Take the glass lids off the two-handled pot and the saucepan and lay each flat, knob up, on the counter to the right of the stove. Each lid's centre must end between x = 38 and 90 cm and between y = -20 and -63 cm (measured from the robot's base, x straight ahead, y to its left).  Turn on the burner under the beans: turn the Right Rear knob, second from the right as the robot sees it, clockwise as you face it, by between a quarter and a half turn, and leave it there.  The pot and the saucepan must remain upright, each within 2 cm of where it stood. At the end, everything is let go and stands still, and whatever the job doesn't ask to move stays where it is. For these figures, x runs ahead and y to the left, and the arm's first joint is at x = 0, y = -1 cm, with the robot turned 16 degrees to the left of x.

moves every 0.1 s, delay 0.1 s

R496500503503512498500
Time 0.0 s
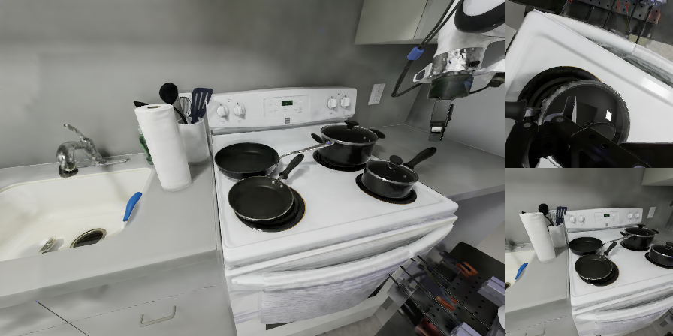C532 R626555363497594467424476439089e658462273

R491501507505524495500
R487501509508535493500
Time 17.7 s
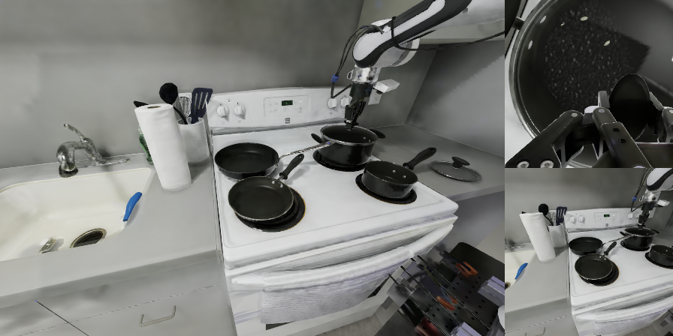C532 R605567437500600500423500436036e633476322

R499499500500500500464
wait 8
R500490500
R500480500
R505464497
R510448494
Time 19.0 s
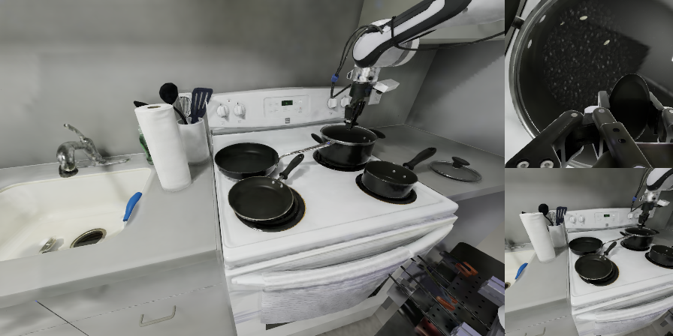C532 R605566437500600500424500435036e633476322

R532450483500501500490
R554458472500503500490
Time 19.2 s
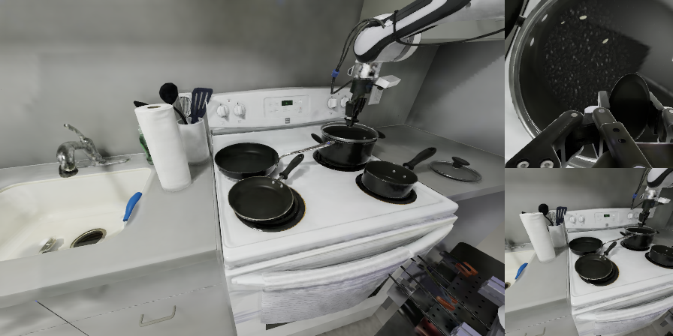C532 R605562437499600500424499436036e634475321

R574472464500505499490
R585484457500506499490
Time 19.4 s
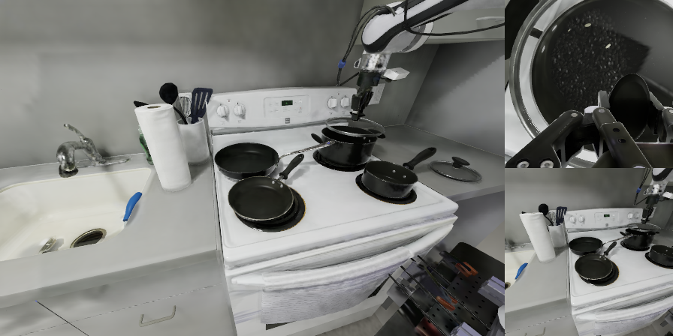C532 R611556435499600500422499437036e636473318

R589490457500506498490
R587493461501506499490
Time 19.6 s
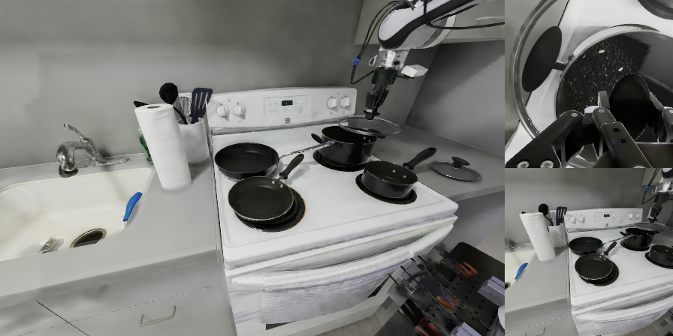C532 R623555430499600499420499440036e640470313

R585493471502507499490
R584494480502507499490
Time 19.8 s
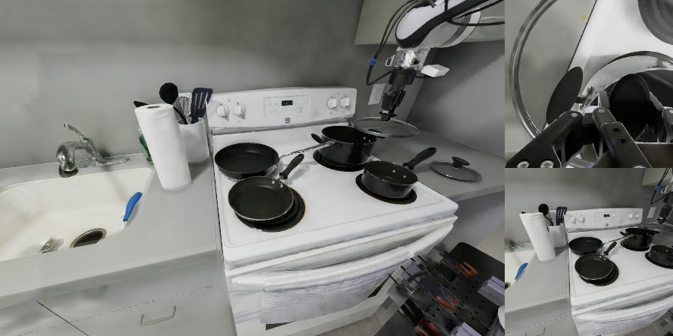C532 R639555424499600498417498444036e645467308

R584494490503507499490
R584494498503506499490
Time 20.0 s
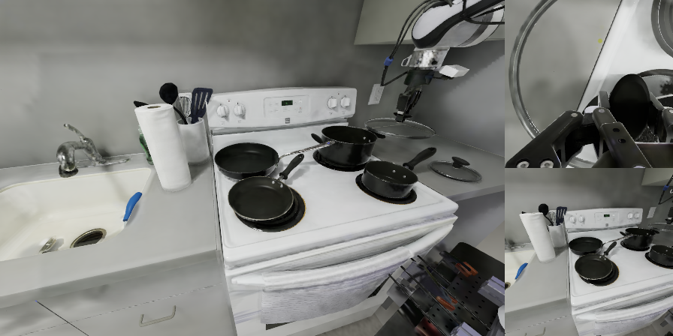C532 R651556422499600497415498448036e647466306

R584495507503506499490
R583495513502507499490
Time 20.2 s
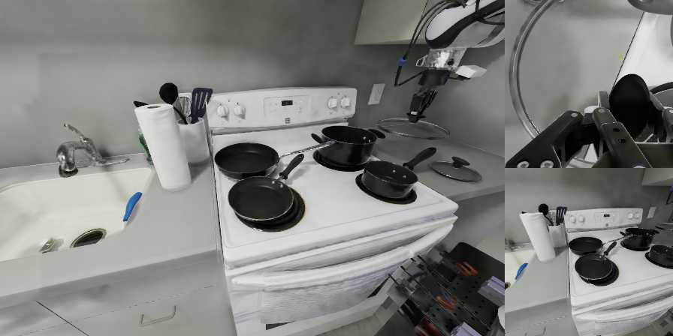C532 R664556422499600498413499451036e650466306

R582497519502507499490
R582497525502507499490
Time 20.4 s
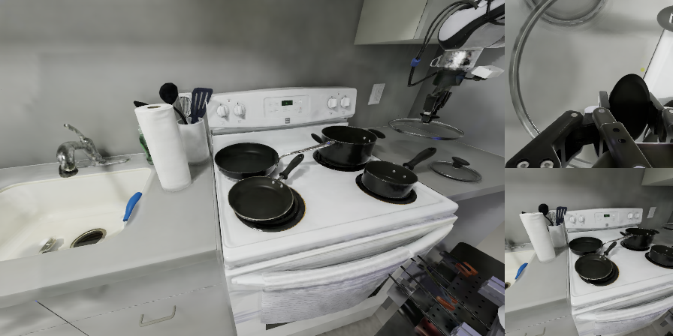C532 R673556422499600498412499453036e651467307

R582500528502507499490
R582502529501507499490
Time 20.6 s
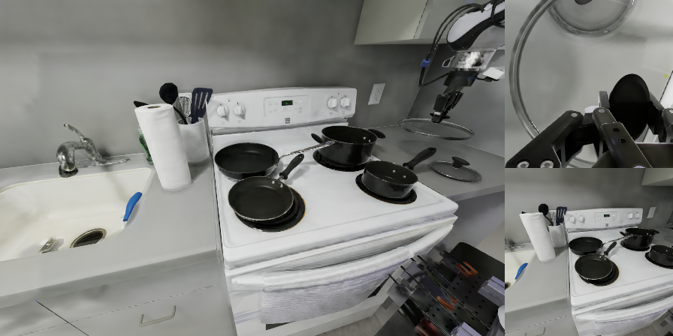C532 R685557424499600499410499457036e653468311

R582506529501507499490
R582509529500507499490
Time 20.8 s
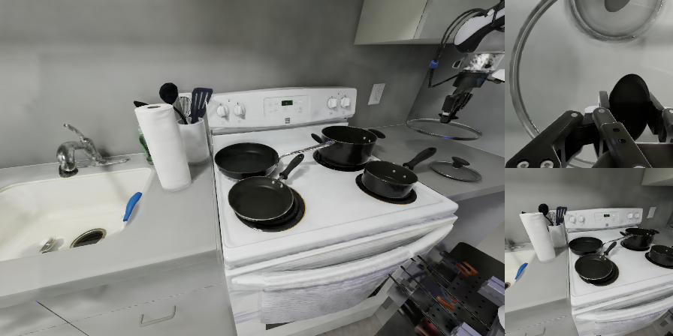C532 R700559428499600501408499462036e655472318

R581514527499507499490
R580517526499506499490
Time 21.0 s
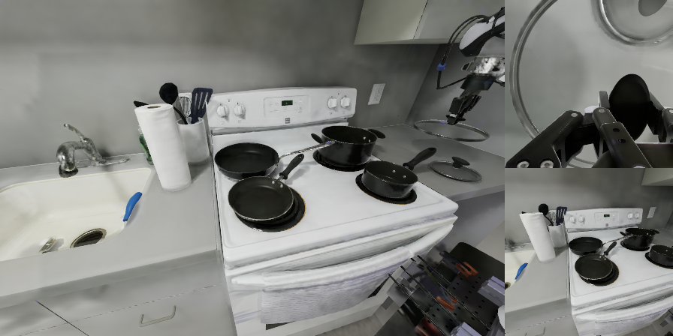C532 R712563431499600501406500466036e658476324

R574524524499503499490
R568530523
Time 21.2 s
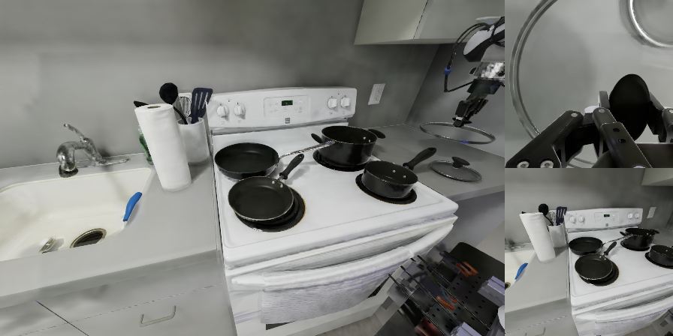C532 R720566433499600501405500468036e661480329

R554537520
R541541517
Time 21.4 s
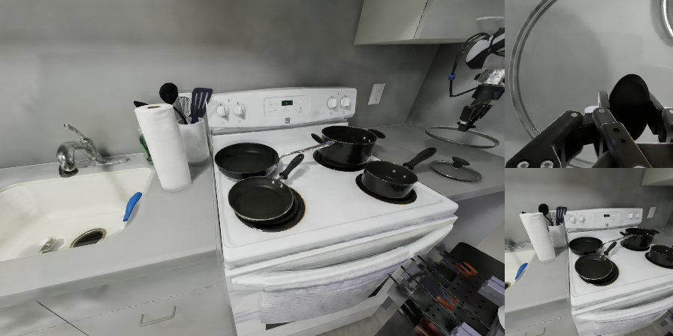C532 R730572435499600501405500469036e665486334

R526540514
R517537513
